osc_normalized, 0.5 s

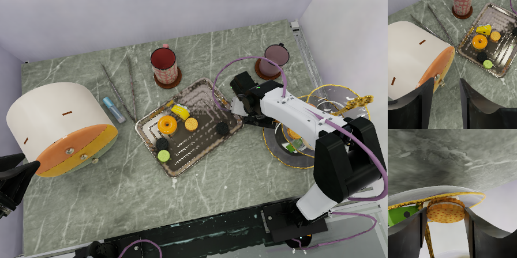R 325 -323 50, 8 -47 -88, 88 -37 28, 47. L 251 294 375, 76 -49 -42, -54 -84 0, 34. Camera 148 3 761, 25 -5 -97, -20 -98 0

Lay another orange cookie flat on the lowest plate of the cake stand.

[0.005, -0.003, 0.001, 0.011, -0.005, 0.001, -0.35, 0.000, 0.000, 0.000, 0.000, 0.000, 0.000, 0.20]
